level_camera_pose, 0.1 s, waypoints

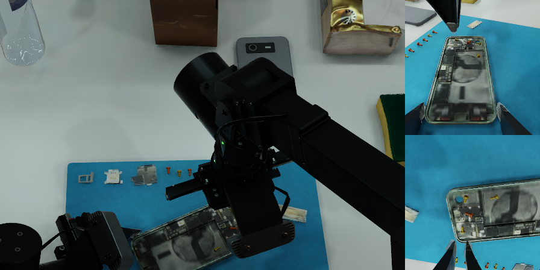R 55 817 344, 0 100 -1, -95 0 -32, 10. L -55 848 271, 83 41 38, 42 0 -91, 73. Camera 860, 2 88 47, 100 -2 0
R514704336500600499405500468010 L486712318583541538542500409073

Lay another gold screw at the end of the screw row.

R514704336500600500406500466010 L486712318583541538542500409061
